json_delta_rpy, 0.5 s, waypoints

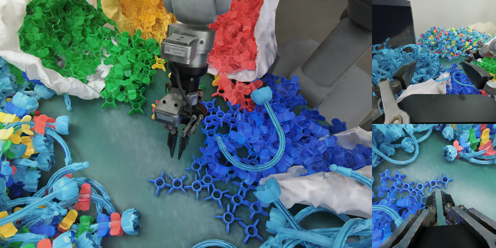R 713 1 78, 47 33 -82, 56 -83 -2, 13. L 418 339 387, 93 -26 -26, -26 -96 2, 88. Camera 801 144 541, -28 -35 -89, -76 65 -2

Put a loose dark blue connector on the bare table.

{"right": {"position": {"x": 20.0, "y": -18.2, "z": -14.9}, "rotation": {"roll": -0.7, "pitch": -0.3, "yaw": -0.2}}}
